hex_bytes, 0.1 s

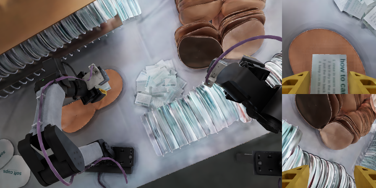R 148 677 205, -3 75 66, 41 -59 69, 49. L -306 849 225, 45 86 25, 49 0 -87, 42. Camera 932, -17 96 22, 98 18 0

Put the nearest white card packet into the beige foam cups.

80080080080080080077A8077FE802800800800988
